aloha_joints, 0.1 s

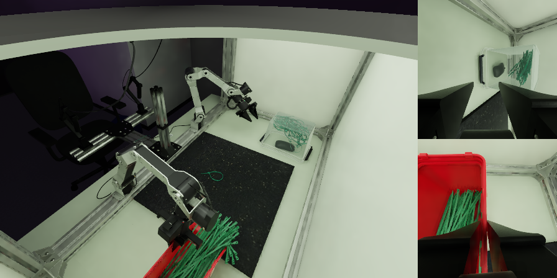R joints -5 120 112 -82 25 88, 395 -407 148, -7 -44 -90, -100 6 4, 8. L joints 39 79 41 -11 24 -57, 316 455 111, 71 6 -70, 70 -8 71, 50. Camera 632 -569 820, -41 65 -64, 85 53 0
[0.689, 1.378, 0.722, -0.195, 0.414, -1.001, 0.57, -0.092, 2.093, 1.947, -1.423, 0.443, 1.533, 0.09]

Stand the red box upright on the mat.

[0.689, 1.378, 0.722, -0.195, 0.414, -1.002, 0.57, 0.000, 2.040, 1.915, -1.395, 0.448, 1.509, 0.00]
